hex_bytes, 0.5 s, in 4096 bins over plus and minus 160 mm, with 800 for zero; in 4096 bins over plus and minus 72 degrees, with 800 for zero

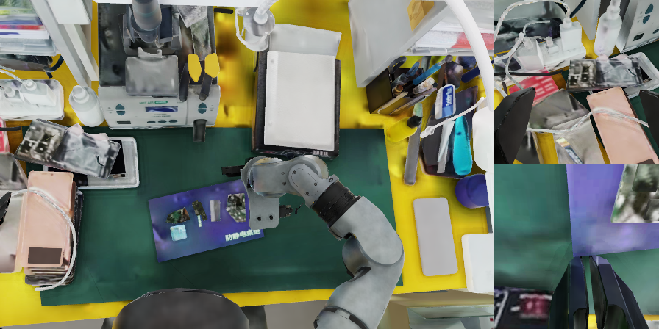R 130 833 139, -4 98 17, -99 -2 -11, 4. L -270 662 84, 28 56 78, 94 1 -34, 82. Camera 846, 15 97 18, 99 -15 0

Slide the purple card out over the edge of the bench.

89879F7E08137FC86DF15800800800800800800000
